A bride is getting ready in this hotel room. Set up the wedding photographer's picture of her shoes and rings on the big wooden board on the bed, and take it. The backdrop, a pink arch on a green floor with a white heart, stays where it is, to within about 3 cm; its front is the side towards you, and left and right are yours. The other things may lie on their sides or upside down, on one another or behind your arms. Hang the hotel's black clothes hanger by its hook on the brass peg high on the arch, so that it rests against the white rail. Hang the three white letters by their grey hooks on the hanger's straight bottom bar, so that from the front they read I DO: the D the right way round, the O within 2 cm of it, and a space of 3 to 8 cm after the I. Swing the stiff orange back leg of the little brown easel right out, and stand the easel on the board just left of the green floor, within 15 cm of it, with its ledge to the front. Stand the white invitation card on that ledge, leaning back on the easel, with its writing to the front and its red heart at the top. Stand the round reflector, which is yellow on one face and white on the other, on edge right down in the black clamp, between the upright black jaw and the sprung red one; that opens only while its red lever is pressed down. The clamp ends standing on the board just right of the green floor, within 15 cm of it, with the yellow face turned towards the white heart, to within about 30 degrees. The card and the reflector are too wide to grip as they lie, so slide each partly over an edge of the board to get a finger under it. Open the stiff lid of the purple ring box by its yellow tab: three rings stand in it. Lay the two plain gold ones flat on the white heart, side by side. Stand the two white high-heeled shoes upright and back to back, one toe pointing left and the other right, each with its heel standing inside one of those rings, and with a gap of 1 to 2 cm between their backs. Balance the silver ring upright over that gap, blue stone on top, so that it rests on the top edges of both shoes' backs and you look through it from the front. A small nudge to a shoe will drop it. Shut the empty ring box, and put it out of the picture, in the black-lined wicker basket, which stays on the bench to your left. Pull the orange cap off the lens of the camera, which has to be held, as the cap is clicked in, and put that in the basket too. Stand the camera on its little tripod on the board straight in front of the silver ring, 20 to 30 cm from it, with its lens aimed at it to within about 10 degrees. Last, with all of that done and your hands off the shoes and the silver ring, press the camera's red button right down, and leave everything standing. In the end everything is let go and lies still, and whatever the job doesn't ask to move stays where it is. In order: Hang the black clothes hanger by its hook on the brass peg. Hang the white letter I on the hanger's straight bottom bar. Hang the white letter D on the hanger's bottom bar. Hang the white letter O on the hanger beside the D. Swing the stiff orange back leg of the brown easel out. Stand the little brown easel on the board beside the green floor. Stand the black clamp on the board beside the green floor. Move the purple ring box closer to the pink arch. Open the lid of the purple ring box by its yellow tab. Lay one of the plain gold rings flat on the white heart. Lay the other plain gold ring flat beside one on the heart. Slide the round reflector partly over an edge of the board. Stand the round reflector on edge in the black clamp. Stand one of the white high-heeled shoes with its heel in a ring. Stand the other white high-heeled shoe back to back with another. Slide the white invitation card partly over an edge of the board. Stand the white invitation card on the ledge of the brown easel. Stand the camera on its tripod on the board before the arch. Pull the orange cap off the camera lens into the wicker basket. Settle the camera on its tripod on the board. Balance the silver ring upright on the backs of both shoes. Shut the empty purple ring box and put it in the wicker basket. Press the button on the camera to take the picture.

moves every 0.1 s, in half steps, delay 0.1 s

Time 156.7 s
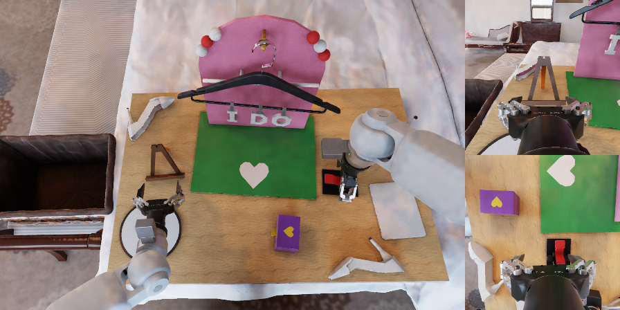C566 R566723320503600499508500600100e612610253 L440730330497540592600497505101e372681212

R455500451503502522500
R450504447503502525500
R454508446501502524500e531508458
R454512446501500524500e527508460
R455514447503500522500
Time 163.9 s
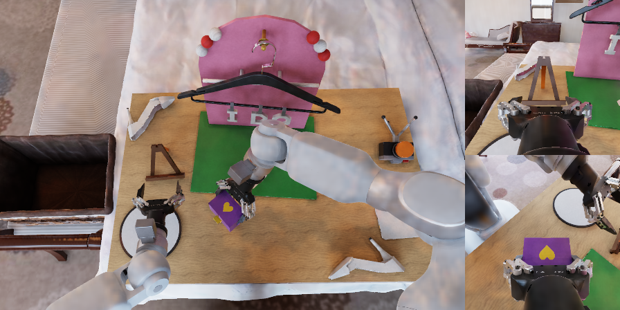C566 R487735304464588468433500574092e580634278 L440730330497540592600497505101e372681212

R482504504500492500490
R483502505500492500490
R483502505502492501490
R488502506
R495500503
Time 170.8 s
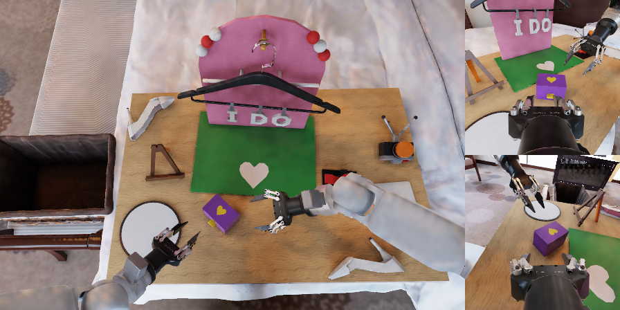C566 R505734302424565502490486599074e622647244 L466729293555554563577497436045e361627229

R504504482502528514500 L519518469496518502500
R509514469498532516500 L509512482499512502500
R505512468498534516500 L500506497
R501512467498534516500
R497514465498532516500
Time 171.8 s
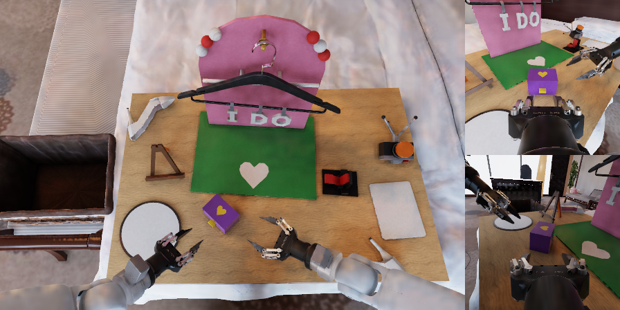C566 R505739295425544549550491586074e631658220 L468731288560556557570496429045e362626230

R484508482498514509500
R486504492501516508500
R480508484498514509500
R484506485499512507500
R483506486501510506500
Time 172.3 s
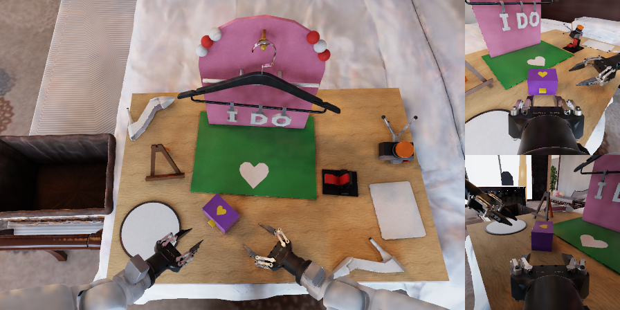C566 R503741292430539559563496577074e629666217 L468731289560556557570496429045e362626230

R483506486499512507500
R483506486499512507500
R486504489499506504500
R489500491
R494496498
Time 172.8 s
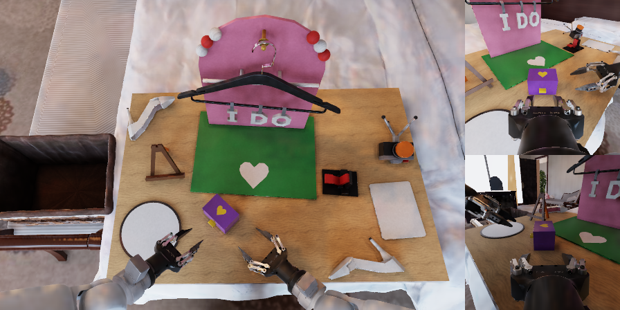C566 R501742291434537566570498571074e627671217 L468731289560556557570496429045e362626230

R494498498
R496498499
R496498499
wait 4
R483508515
R466516529500498500500
R474510526
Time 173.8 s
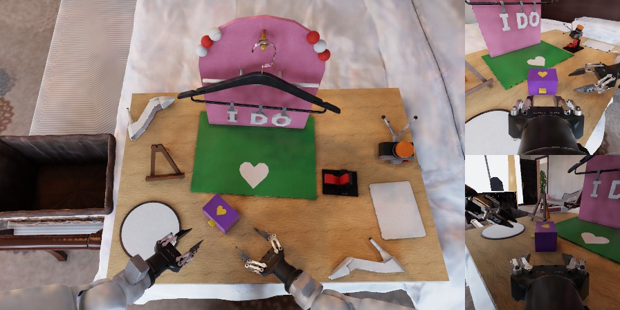C566 R498743292433536565570499572074e625672219 L468731289560556557570496429045e362626230

R480508525
R479514527
R476512530
R483510525
R489506520501500498500
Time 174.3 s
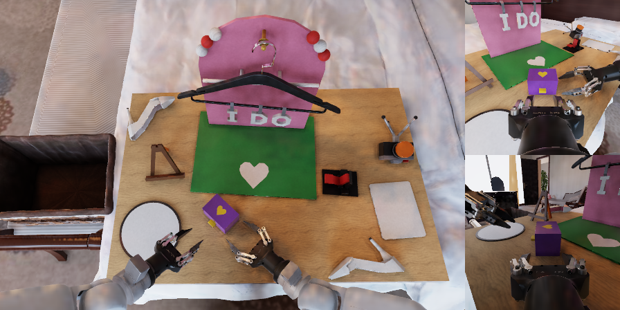C566 R492746297433536565569499572074e621678225 L468731289560556557570496429045e362626230

R492506517
R492506517
R490506515
R493504515
R493504515
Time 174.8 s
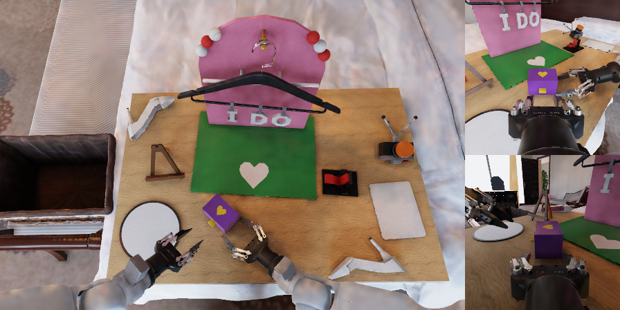C566 R489747300433536564569498573074e618680228 L468731289560556557570496429045e362626230

R494504513
R498502509498500499476
R502502507498500499476
R503500505500500500483e501504493
R502498504500500500488e502504491
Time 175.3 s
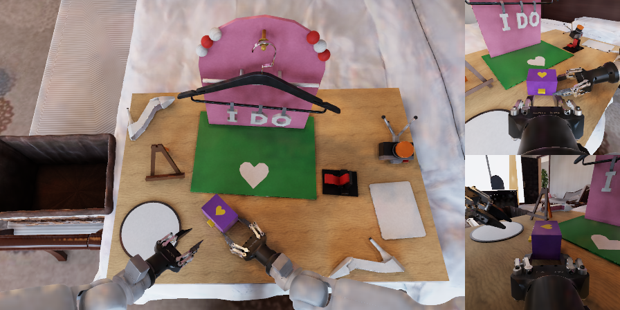C566 R488748301433537564569499573062e617681229 L468731289560556557570496429045e362626230

R503500502500500500488
R503500502501500498488
R503500502
R503500502
hold
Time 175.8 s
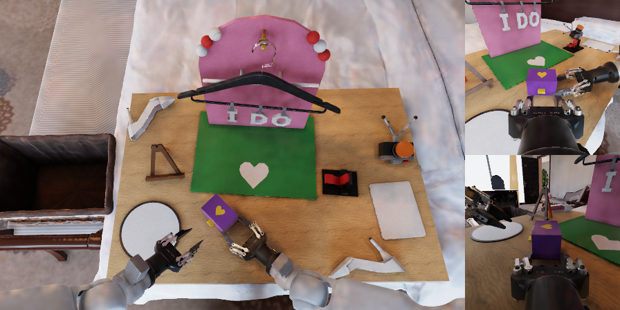C566 R488748302433537564569498573062e617681228 L468731289560556557570496429045e362627229

hold
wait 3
L508510512
L517522524500502500500
L519524533
L518520535501502498500
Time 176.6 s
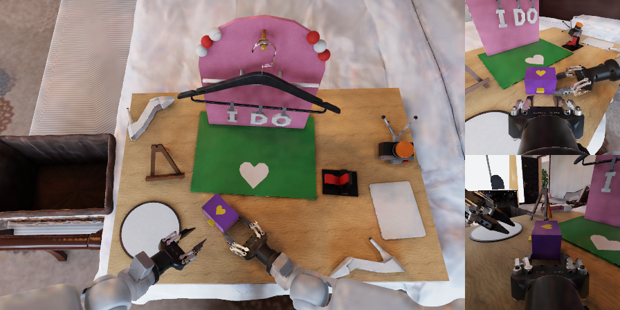C566 R488748302433537564569498573062e617681228 L470735290561557555569496428045e360636224

L516514531
L512512527
L512510520
L512510514
L510508510
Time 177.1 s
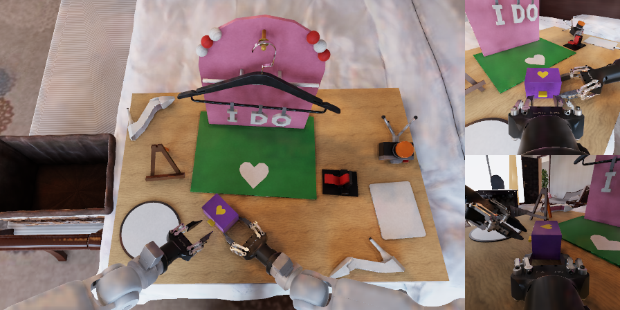C566 R488748302433537564569498573062e617681228 L474739296562556555569496427045e361653215

L505506507
L506506505
L508508506
L509508507
L508506506
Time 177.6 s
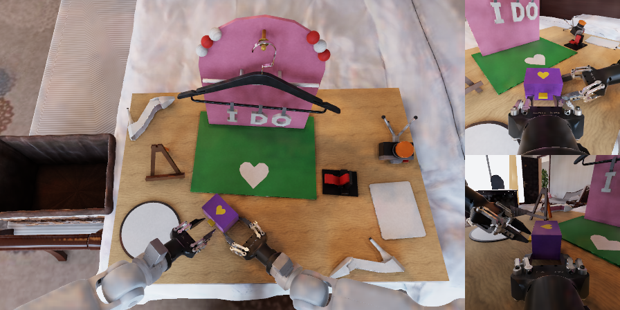C566 R488748302433537564569498573062e617681228 L476741298562556555569496427045e363659213

L505502504500500500465
L502500501500500500465
L500500500500500500476
L501500498500500500490
L501500498500500500490
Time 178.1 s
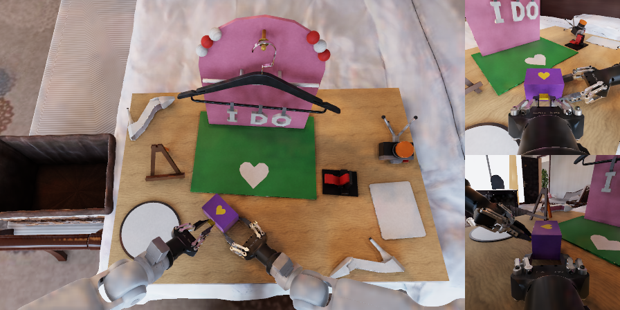C566 R488748302433537564569498573062e617681228 L476741299561556556569496428022e363661213

L501500498500500500490
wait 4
L503492500
L504482498497500500490
L508470503496502502490
L512460507498502503490
R503502502 L517454514499502502490
R503504502 L522450517500502500490
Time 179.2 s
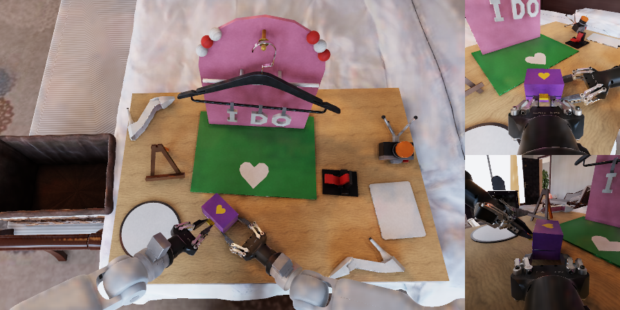C566 R488747302433537564568498573062e617681228 L476738299559561553569496428022e363660214

R502504501 L525450520500502500490
R501504498 L529450521500500500490
R500504497 L531452525500500500490
R498502496 L534452527
R495500493 L536458529501502498490e514528537
